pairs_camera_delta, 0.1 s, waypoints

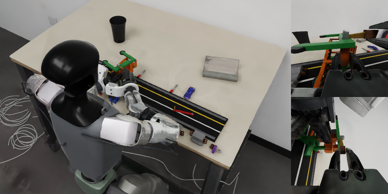R -78 -99 1173, -23 -72 66, 2 -68 -74, 13. L -107 -99 1233, 73 -49 47, 68 53 -51, 18. Camera 923, 0 -68 -73

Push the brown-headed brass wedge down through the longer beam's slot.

R: position x=+0 y=+0 z=+0 rotation rx=-0.2 ry=-0.4 rz=-0.3 grip=-13 | L: position x=+0 y=+0 z=+0 grip=-18
